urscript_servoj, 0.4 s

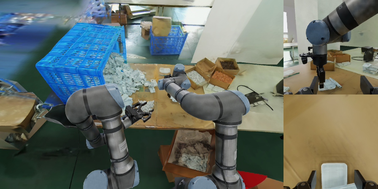R joints -75 -130 -81 -60 90 -41, 719 -201 32, 0 0 -100, 82 -57 0, 64. L joints -70 -127 -144 91 20 0, 450 4 223, 64 -77 0, -77 -64 0, 71. Camera -61 47 982, 63 1 -78, 5 -100 2
servoj([-1.3151, -2.2636, -1.4121, -1.0438, 1.5687, -0.7117]) # right
rq_move(68) # right
servoj([-1.2178, -2.2126, -2.5158, 1.5804, 0.3416, -0.0030]) # left
rq_move(49) # left

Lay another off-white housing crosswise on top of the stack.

servoj([-1.3137, -2.2818, -1.4202, -1.0183, 1.5710, -0.7095]) # right
rq_move(80) # right
rq_move(51) # left
